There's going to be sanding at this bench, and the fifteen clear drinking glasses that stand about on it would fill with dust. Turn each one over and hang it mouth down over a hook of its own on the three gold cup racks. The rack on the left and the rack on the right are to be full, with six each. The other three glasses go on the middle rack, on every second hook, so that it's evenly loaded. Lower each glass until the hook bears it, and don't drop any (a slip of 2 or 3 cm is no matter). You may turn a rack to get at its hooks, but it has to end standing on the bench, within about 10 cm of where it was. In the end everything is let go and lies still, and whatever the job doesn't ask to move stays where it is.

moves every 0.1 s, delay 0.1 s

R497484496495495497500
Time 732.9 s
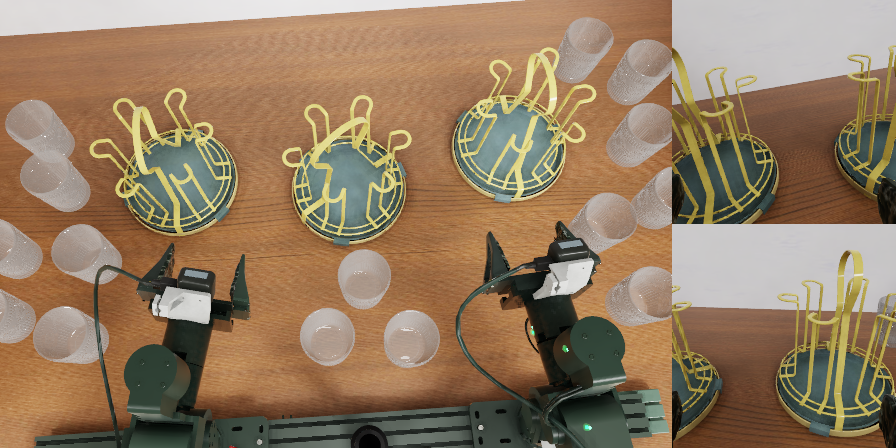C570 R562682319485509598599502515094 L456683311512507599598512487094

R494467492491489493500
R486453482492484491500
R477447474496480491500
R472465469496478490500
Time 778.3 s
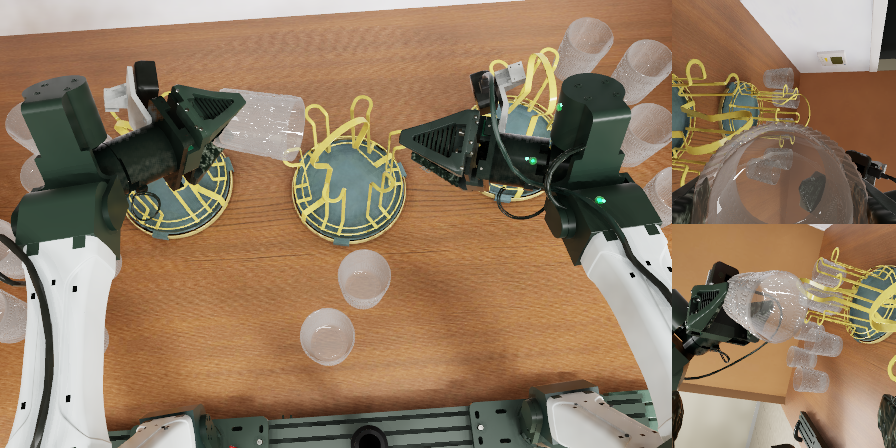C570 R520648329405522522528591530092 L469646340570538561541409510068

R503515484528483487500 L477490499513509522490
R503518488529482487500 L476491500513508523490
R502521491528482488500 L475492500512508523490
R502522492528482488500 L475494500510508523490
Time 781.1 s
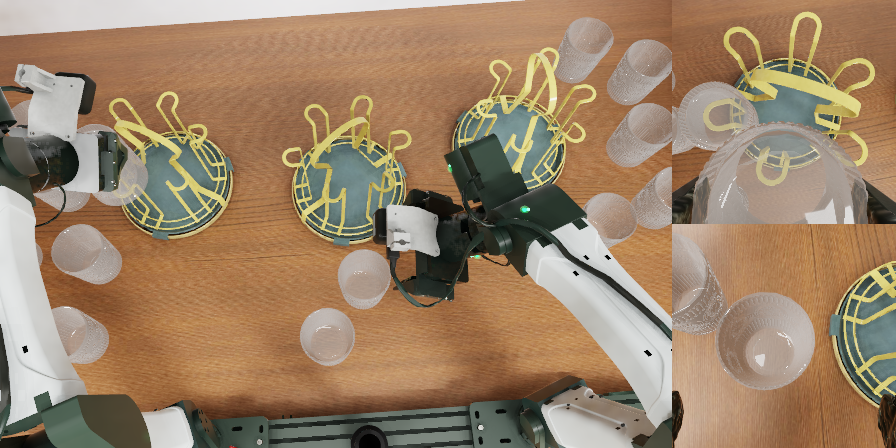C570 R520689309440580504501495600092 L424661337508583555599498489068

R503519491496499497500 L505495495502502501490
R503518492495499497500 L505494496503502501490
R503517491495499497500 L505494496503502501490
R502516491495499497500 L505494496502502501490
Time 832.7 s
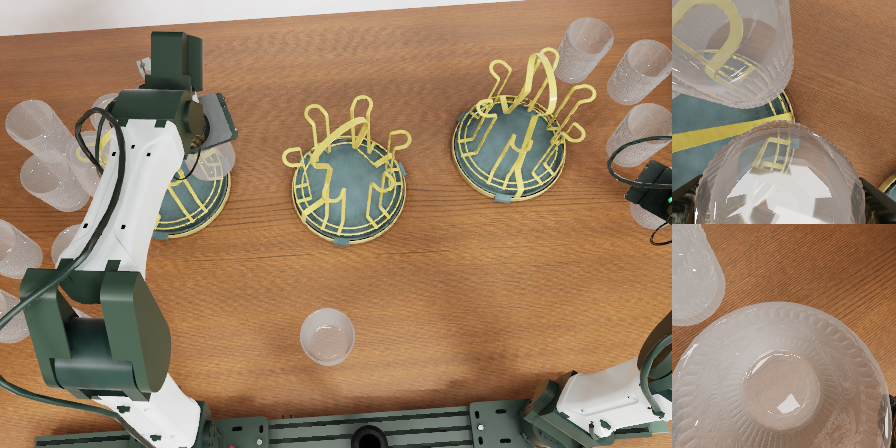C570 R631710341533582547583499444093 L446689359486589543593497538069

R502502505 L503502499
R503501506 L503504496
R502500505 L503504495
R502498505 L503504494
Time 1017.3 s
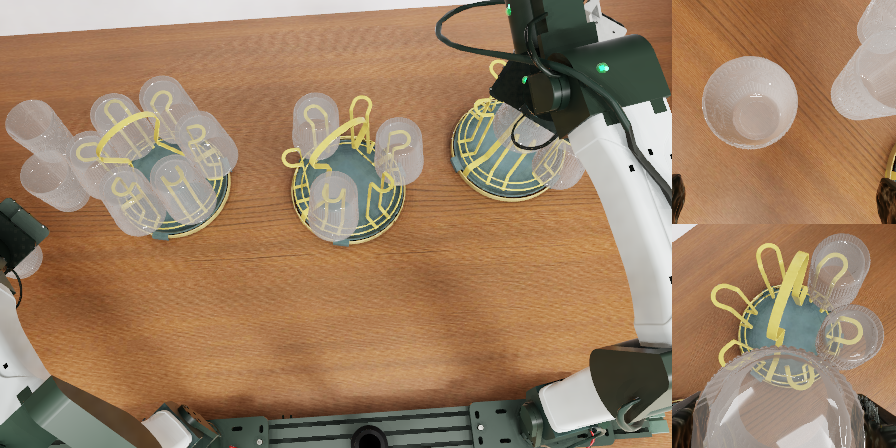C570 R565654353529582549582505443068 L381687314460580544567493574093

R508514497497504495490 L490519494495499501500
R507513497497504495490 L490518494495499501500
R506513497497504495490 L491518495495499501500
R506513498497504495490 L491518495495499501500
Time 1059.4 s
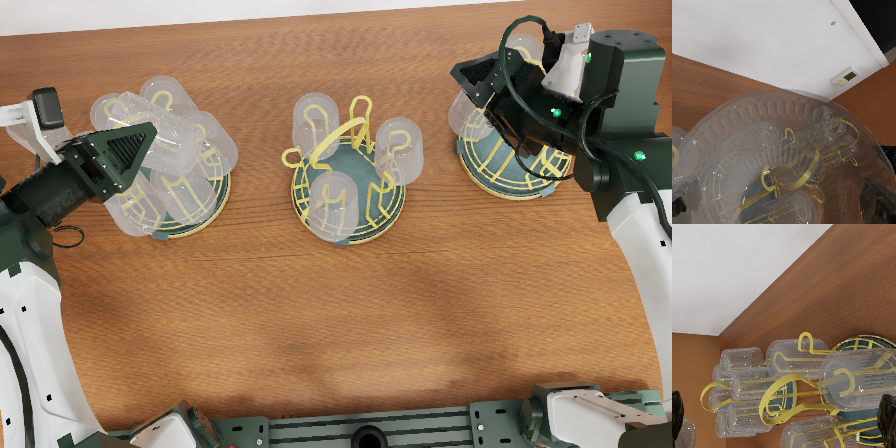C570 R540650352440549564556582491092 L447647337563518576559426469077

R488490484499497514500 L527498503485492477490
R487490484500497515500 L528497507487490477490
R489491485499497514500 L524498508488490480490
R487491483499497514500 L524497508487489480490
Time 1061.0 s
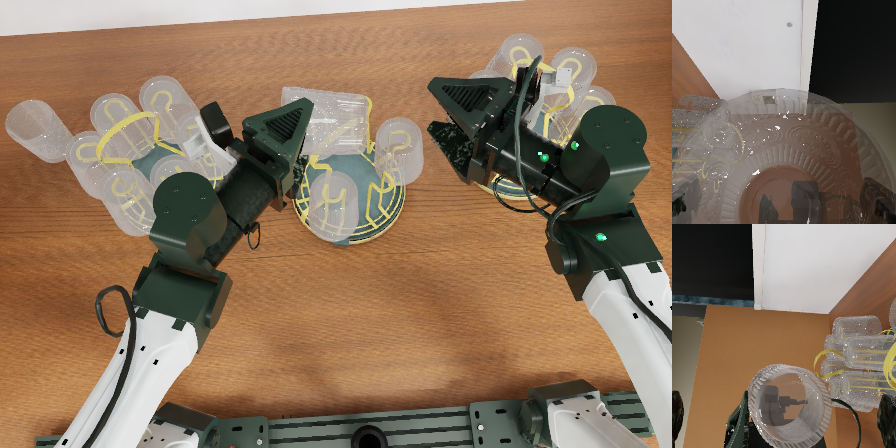C570 R525637340420506559511599505092 L496646340557504582505400501077

R484508505494499508500 L517486525501490494490
R483513510493500506500 L503480520503489495490
R482511513495501504500 L494478516504490496490
R481511514496501503500 L494479514505492496490
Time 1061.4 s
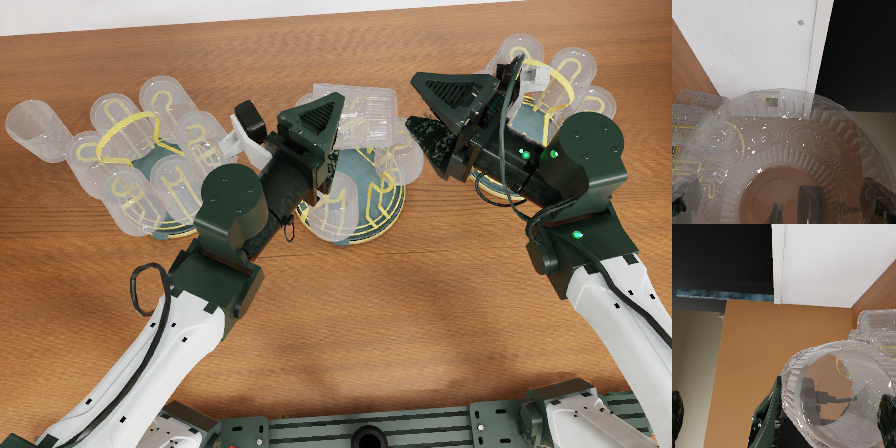C570 R520638341418502558504600503092 L502648342555505584503400504077

R484508513497502502500 L495480513505494497490
R486503511498502502500 L496482512504494497490
R487500509 L498483511504495498490
R486497507 L499485508504497498490
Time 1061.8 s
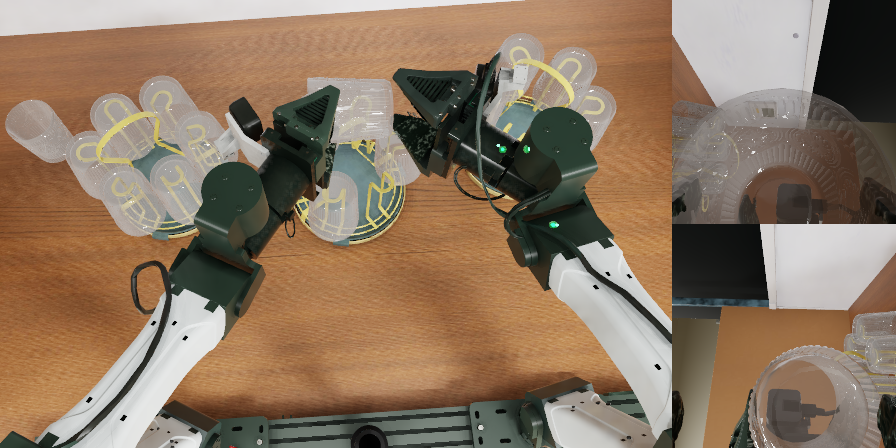C570 R516642345419503559504600500092 L500646344551503586502400503077

R486494506501499503500 L500488505503498498490
R488490507502500503500 L499497503
R488490508502500503500 L499502502
R491490507502500503500 L500502501
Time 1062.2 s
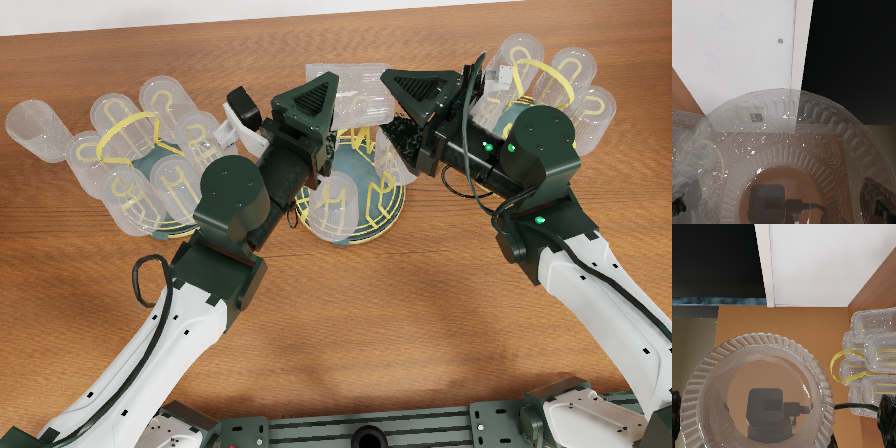C570 R513644346419503558503600499092 L500643346550500587500400500077

R493490505
R495489503
R495489503
R495489503
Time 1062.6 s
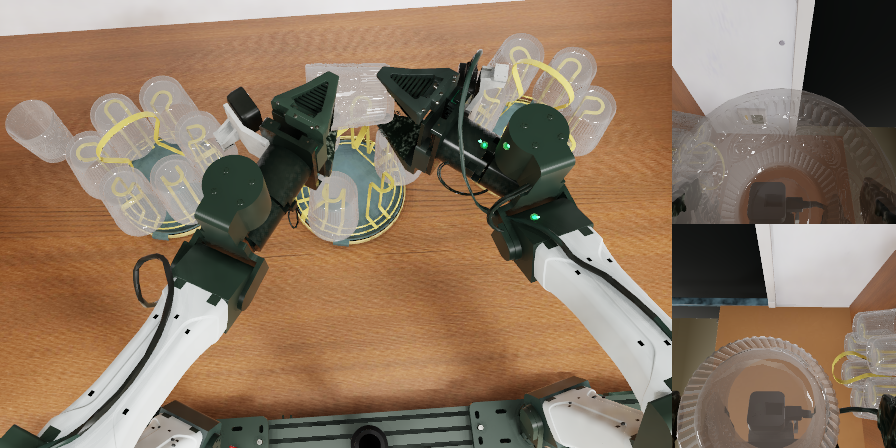C570 R512644347419503558502600499092 L500643346549500587500400500077

R495489503
R496491502
R498496501
hold
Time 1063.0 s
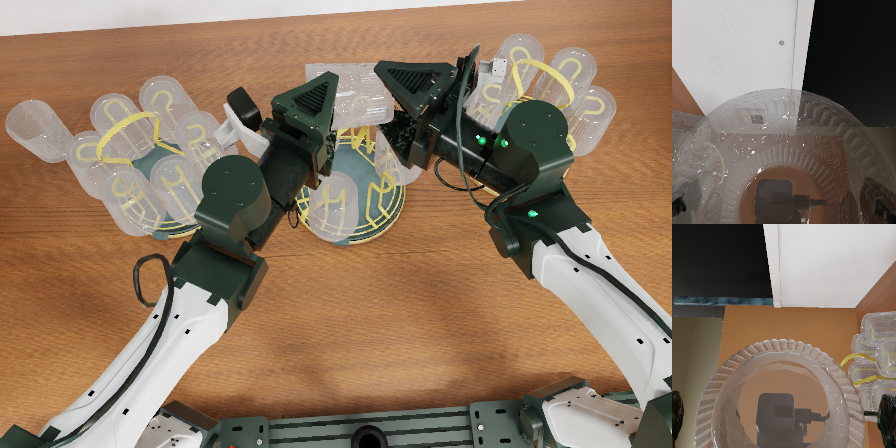C570 R511641347419500558501600500092 L500643346549500587500400500077

hold
hold
hold
hold
R500499500500500500460
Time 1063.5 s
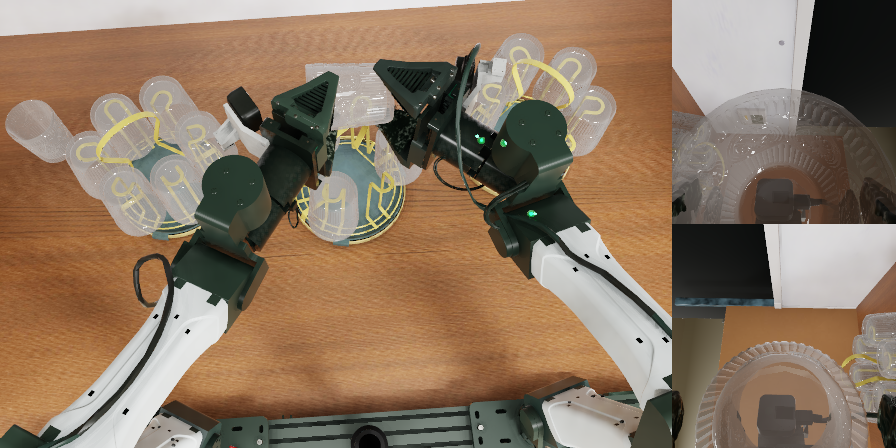C570 R511641348419500558501600500092 L500643346549500587500400500077

R500499500500500500460
R500500500500500499460
R500499500500500500460
R500499500500500500460
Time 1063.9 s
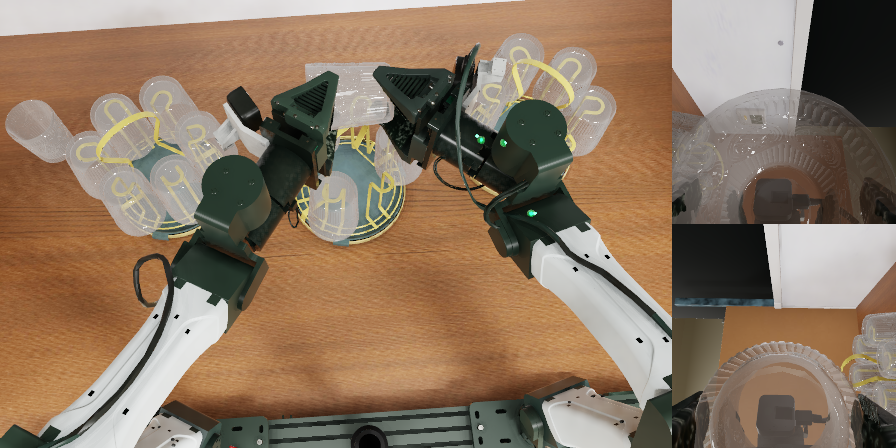C570 R511641348419500558501600500068 L500643346549499587499400500077

R500499500500500500460
hold
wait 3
L500501500499500500517
L500501500500500500517
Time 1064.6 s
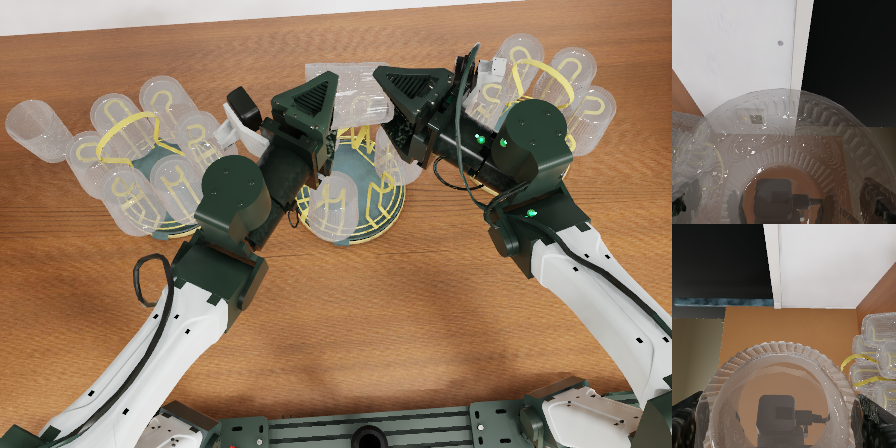C570 R511641348419501558501600500068 L500643346549499587499400500077

L500501500500500500515
R500497499 L500503500
R500496499 L500504500
R500497499 L500504500
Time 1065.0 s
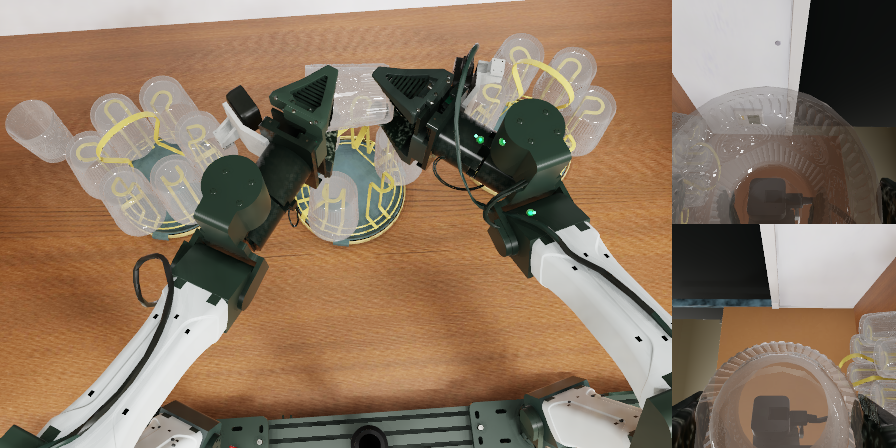C570 R511642348419502558501600499068 L500642346549498587499400499092

R513497498 L487504496
R525497497 L474504493
R531497496500501495490 L462506492499501505500
R534497494498502490490 L456508493499501508500
R529493493500501487490 L460508493499503510500
R524481494506500487490 L463512493499505513500
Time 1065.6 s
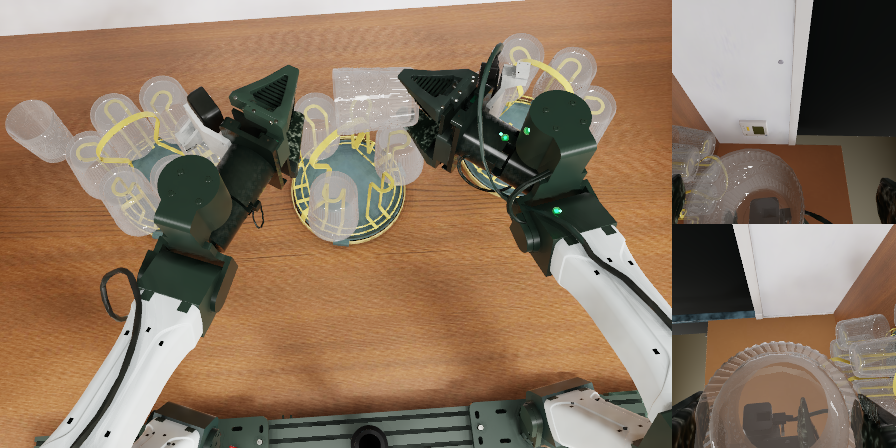C570 R521647349422515561509599487068 L486642346546502589503400501093

R522475495509500487490 L464514494499506514500
R521478496508501486490 L463511495500507515500
R515482496508500490490 L478504494501507511500
R515484497507500489490 L479497494503508512500
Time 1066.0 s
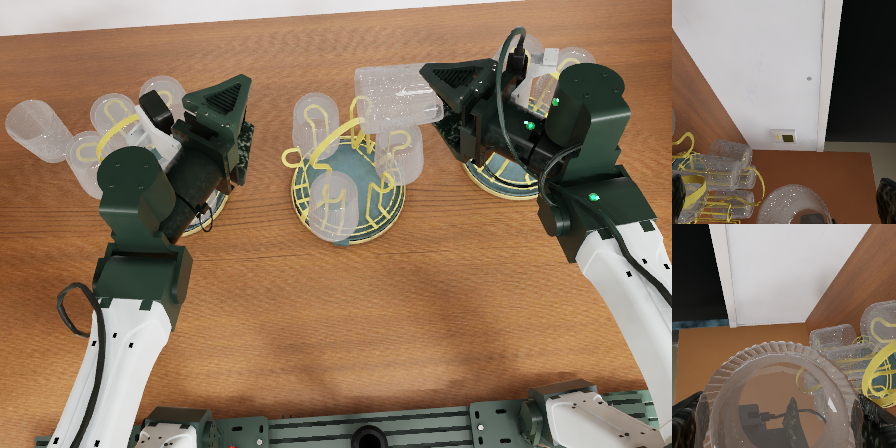C570 R526644349426524562521597487068 L473647346545512588513401507093

R518485498505501488490 L473496496503508514500
R521484500505503486490 L462499499503506516500
R516485502507502490490 L476499499503506513500
R516490503505502489490 L477503500502507514500
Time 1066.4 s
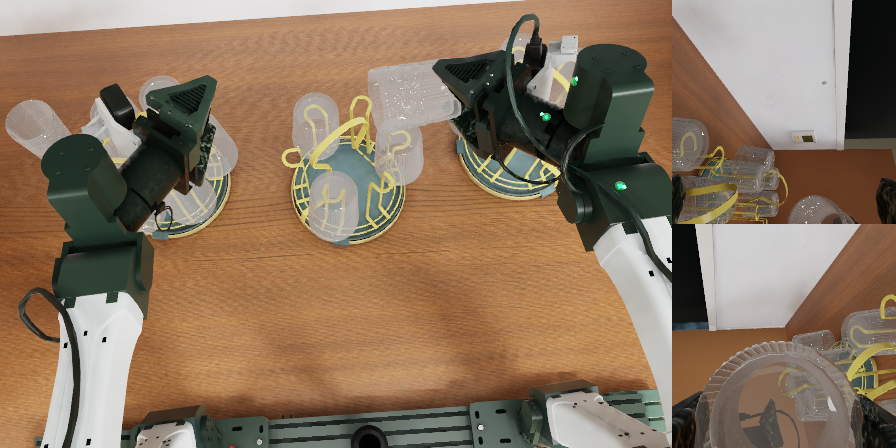C570 R530641349430533563532594486068 L462647346546518587524403507093

R518495503502503487490 L471505501501507515500
R521495506501504485490 L461506503501506517500
R516496507503503489490 L474503501503506514500
R517497507502503489490 L475502501504507515500
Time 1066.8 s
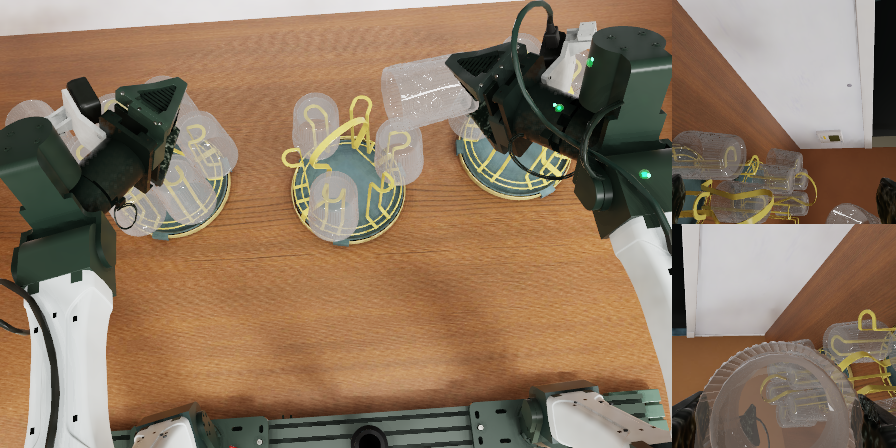C570 R535639349436541565542589484068 L451649346545527585536407510093

R518500506499503487490 L470504501502507516500
R520499507499504486490 L461506503502506518500
R521497508501504485490 L459506504503506520500
R523498507500505484490 L459505504503507521500
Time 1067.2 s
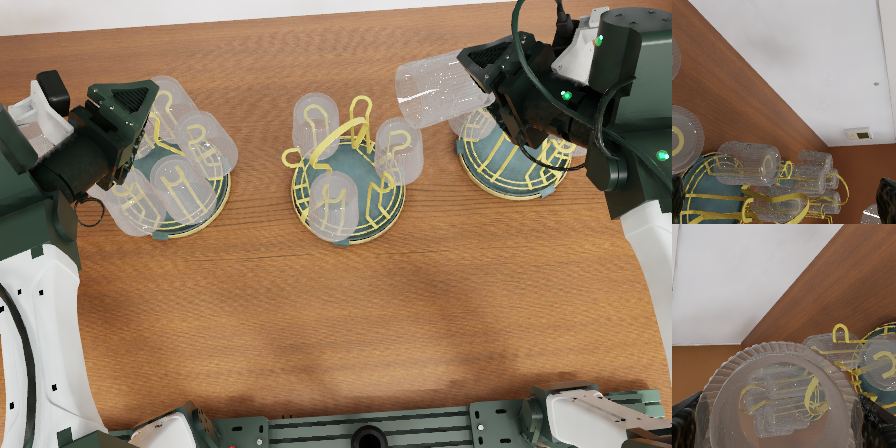C570 R539638350444551565552583480068 L441652347543536583548413512093

R522499508500504484490 L461505504504507521500
R523500509500505483490 L460506505504507521500
R524501508499505483490 L459508504503506521500
R523502507499505484490 L460508504503506520500
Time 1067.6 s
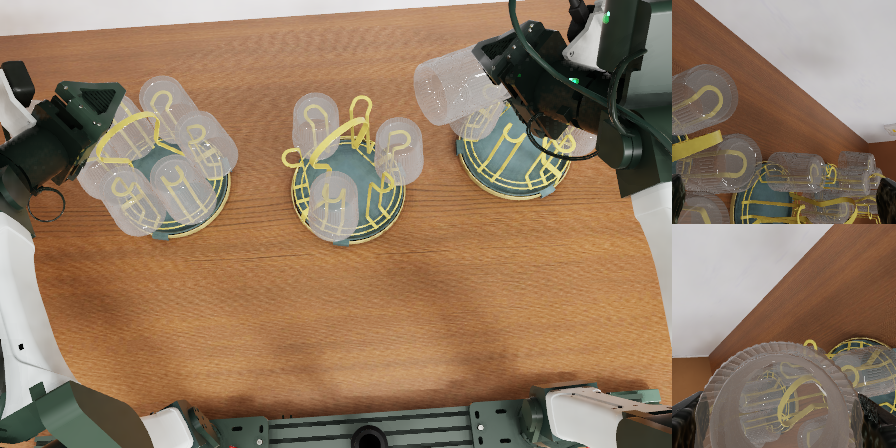C570 R544638351456561566564573476068 L427654348539545580564424512093

R523502507499505484490 L458511504502505520500
R524503507498505483490 L455513504501504521500
R523503507497505484490 L456514504500504520500
R523504507498505484490 L455516503499504520500
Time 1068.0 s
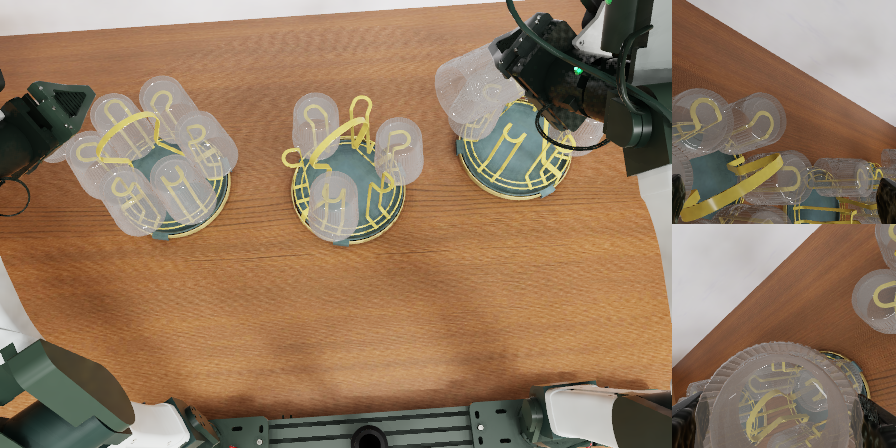C570 R550637353469568566573561471068 L415656350534551579576436509093

R523506507498505483490 L454518503499503520500
R523507505497505483490 L454519502499503520500
R523509505496505483490 L454522502498503519500
R523511505496505483490 L455524501497503519500
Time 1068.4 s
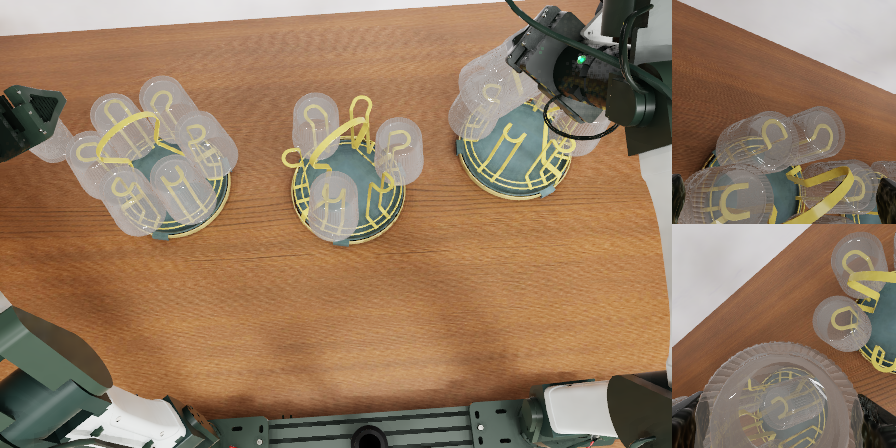C570 R557639355486574566581547464068 L400661352524558578588454507093

R522512505496505483490 L454526501497503519500
R515510503497503487490 L467520499497502513500
R513512502497503487490 L469523499497502512500
R513515501497504486490 L468527500498502513500
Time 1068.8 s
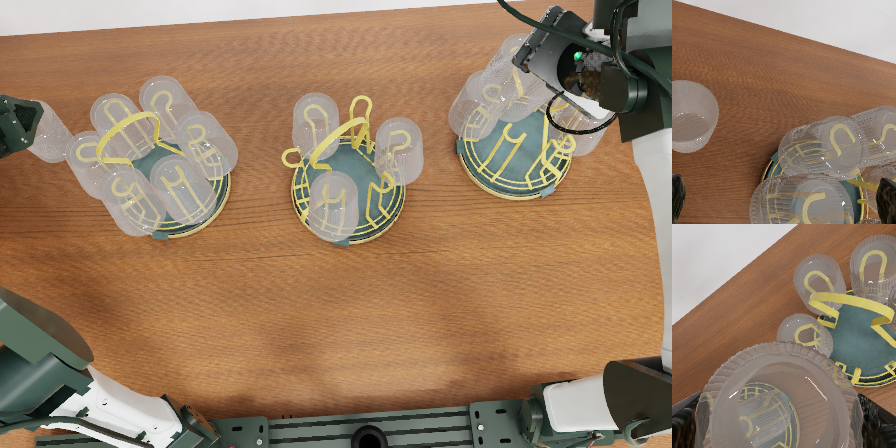C570 R562641356498577564584536460068 L390666353517563576594467506093

R514520502495504484490 L462533501497501515500
R513520501495504488490 L470528498497501511500
R512527502494504487490 L475533498496501510500
R511532501493505486490 L475536500497501511500
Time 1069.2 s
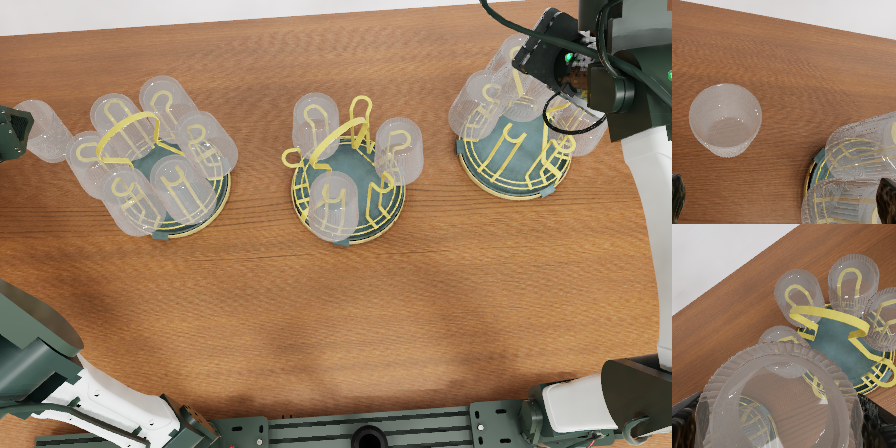C570 R564642357509576564586526457068 L381673355510566575598479505093

R510535500492505484490 L476544499496501510500
R511530499493504487490 L483546495494500506500
R511529499494504488490 L488545495494500504500
R510528498495504490490 L491538498495500504500
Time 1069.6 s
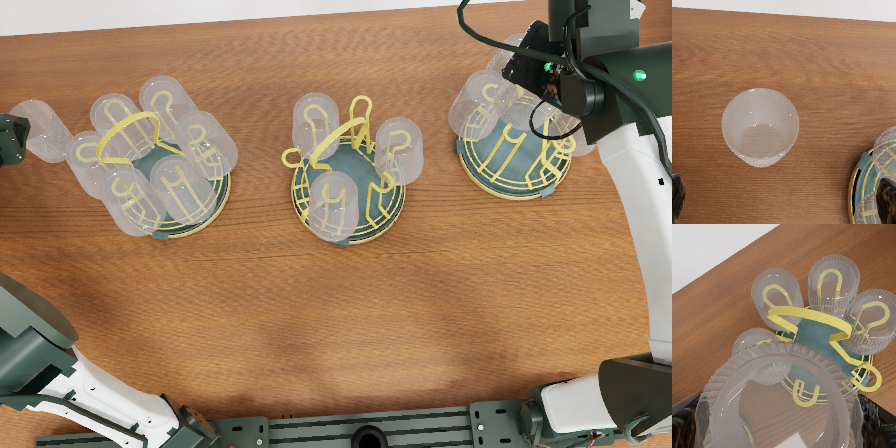C570 R565648358519577561587516454068 L375680357502566575600492504093

R507529497494503490490 L494536499496500503500
R507526496494503491490 L496535499495500501500
R507522497495503492490 L498533497495500500500
R507521497496503493490 L499530498496501500500
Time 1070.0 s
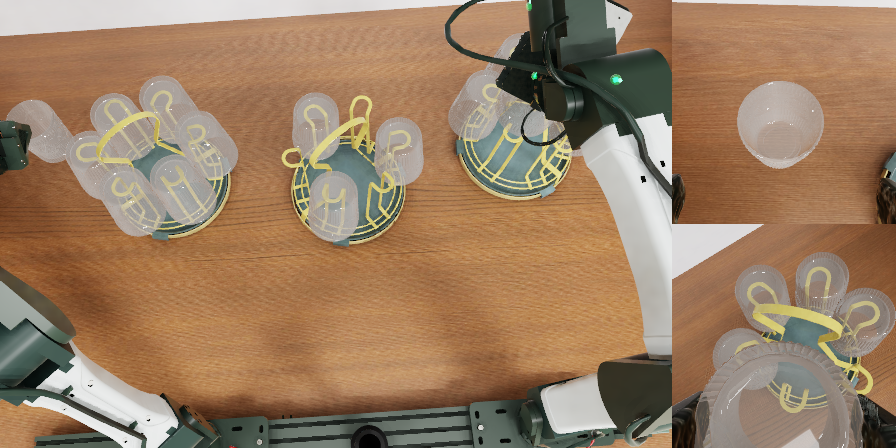C570 R566652358525576560587509452068 L372686358498567575600497505093

R507522497496503494490 L501528499496501500500
R507522496495503494490 L502528499496501500500
R507521496495503494490 L503528499496501500500
R506520496496502495490 L504528499496501499500
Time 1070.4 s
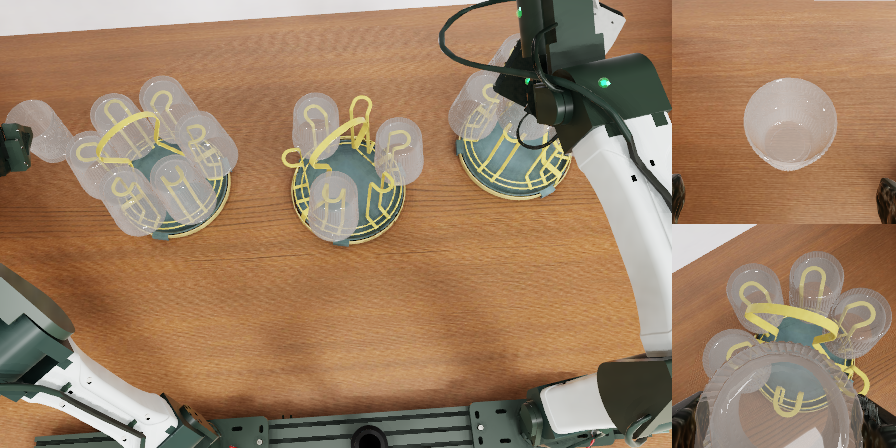C570 R567655358528576559587506451068 L371689359495567574600501506093

R506519496496502495490 L504526497495501499500
R506517495495502496490 L504523496496501498500
R506514496496502496490 L504521496496501498500
R505514496496502497490 L504520495496501498500
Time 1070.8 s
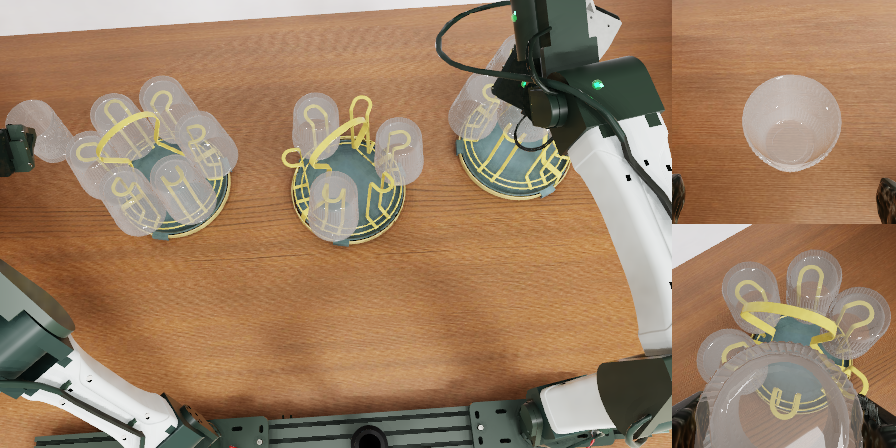C570 R567656358530575559587504451068 L371691360495567574600502506093

R505514496496502497490 L504520496496501498500
R504512496496501497490 L504519496496501497500
R503508498498501498490 L504516497497501498500
R502505499 L503510497
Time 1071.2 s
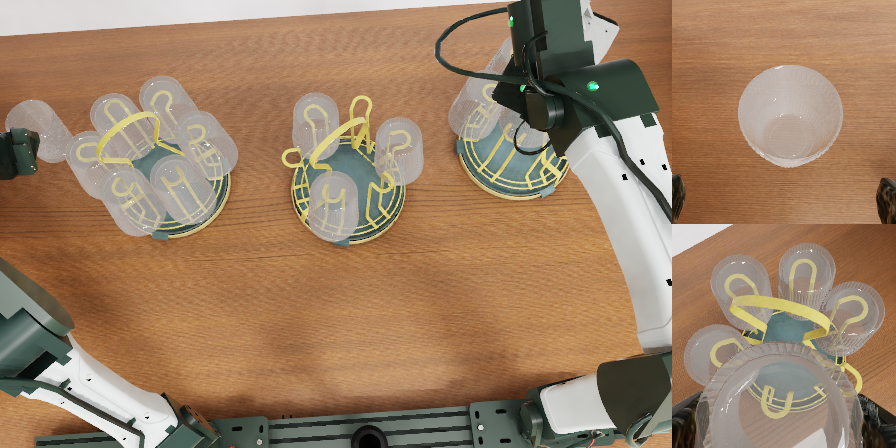C570 R568658357532576556586501450068 L371694359496569572600501505093

R501503499 L502504498
hold
hold
hold
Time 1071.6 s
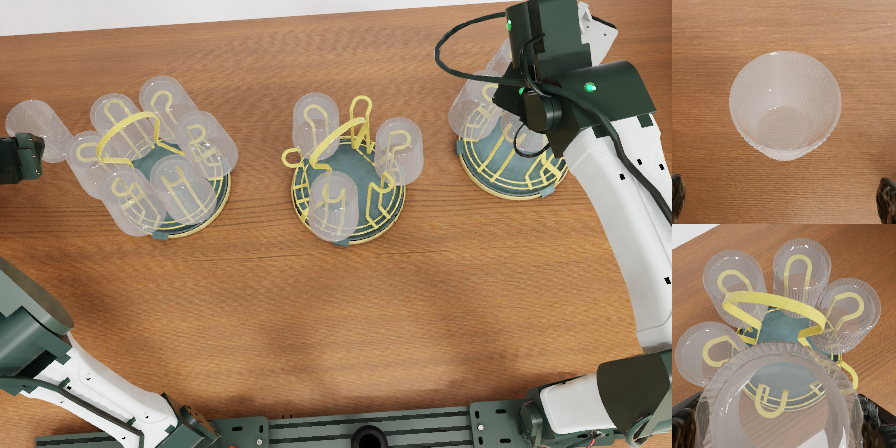C570 R568660357533576555586500449068 L372696358497570572600500505093

R498506500 L500503505
R497512499499500500490 L500508510
R498517499 L500511515
R499517500 L499511516
R500516501499500500490 L497506517
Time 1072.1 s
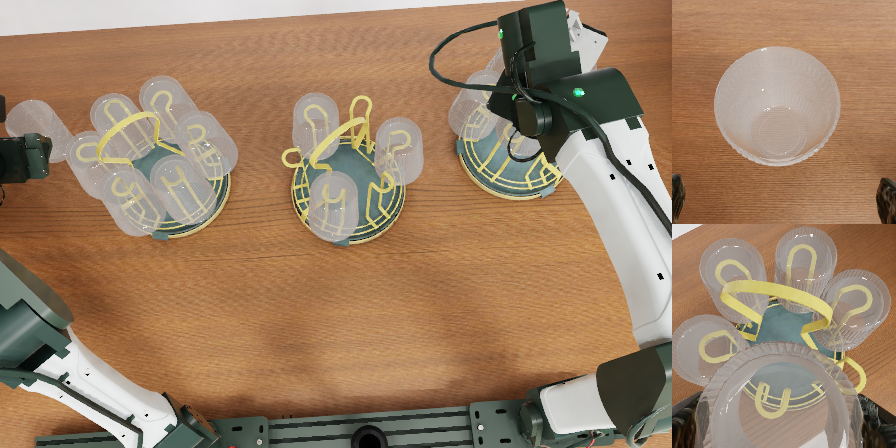C570 R567664357533577555586499450068 L373700361498571571600499503093

R500516500498500500490 L493501519503498501500
R499520502498500500490 L492499519503498501500
R499526503497500500490 L493500519503498500500
R499532502496500500490 L494502518502498500500
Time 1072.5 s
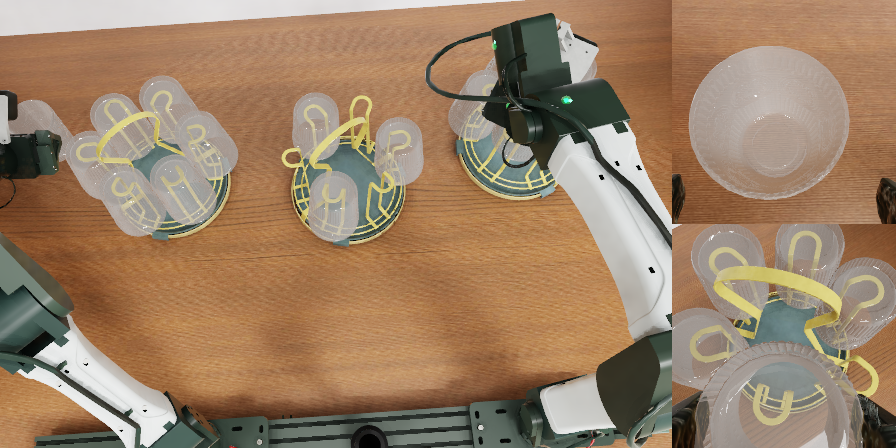C570 R567670358533577554586498450068 L373705365499571570600499502093

R498533501496500500490 L494502519502498501500
R497530500497500501490 L494501518502498501500
R496525500 L494499516503498501500
R496521499 L493497514503498501500
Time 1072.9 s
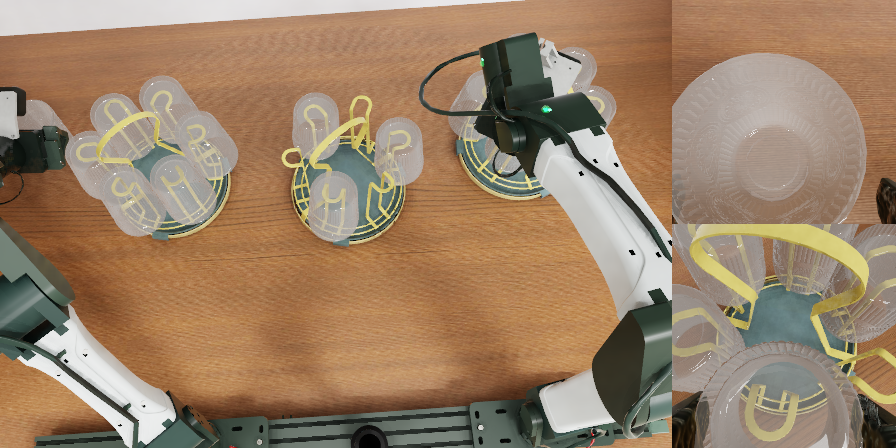C570 R567681358534579552586496450068 L373710370499571570600499502093

R497513499 L493494511503498501500
R497511499 L493493511503498501500
R497510500499501501490 L494493511502498501500
R497511499 L494493511502498501500
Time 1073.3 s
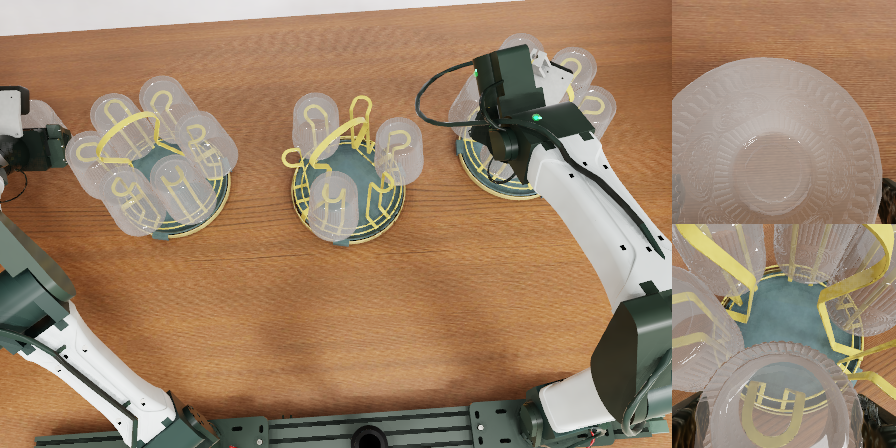C570 R566685358533579552586496450068 L373711371499571570600499502093

R498512499 L494494510502498501500
R498511499499500501490 L494494509502498500500
R499510499 L494495509502498500500
R498509499 L494494509503498500500
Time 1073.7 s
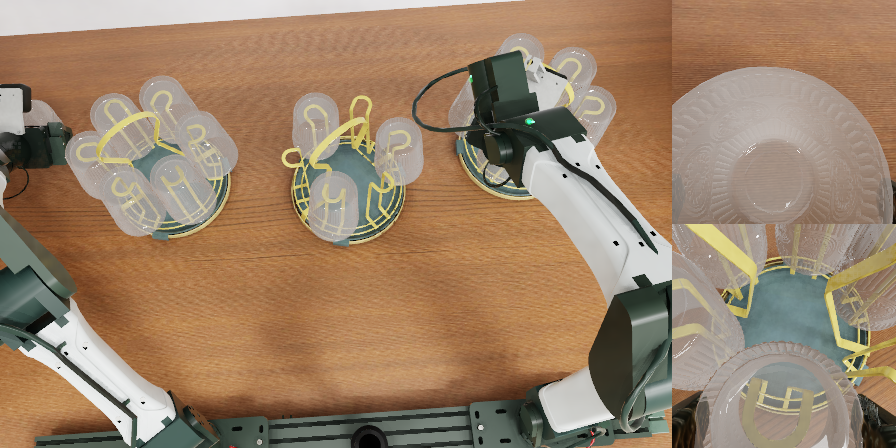C570 R566688358533579551586496450068 L373712373499571570600499502093

R498507499 L495493508503498500500
R498504500 L495491507503498501500
R499503500 L495491507
R499502500 L496491506
